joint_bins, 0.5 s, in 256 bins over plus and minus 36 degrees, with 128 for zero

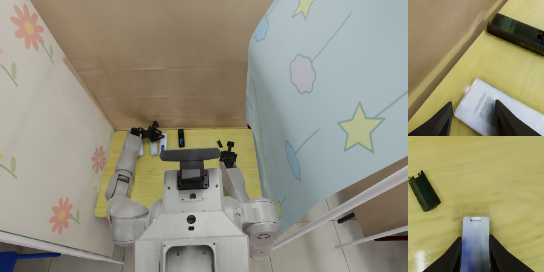R joints 10 -8 12 105 -33 -41 -37, 539 -191 25, 70 -13 -70, -23 -97 -5, 27. L joints 29 29 -23 -54 4 10 61, 711 262 22, 35 -70 -63, -86 -50 8, 42. Camera -174 -44 1372, 54 1 -84, -3 -100 -3

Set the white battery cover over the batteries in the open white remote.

126 116 135 134 115 122 126 70 128 128 128 128 128 128 128 115
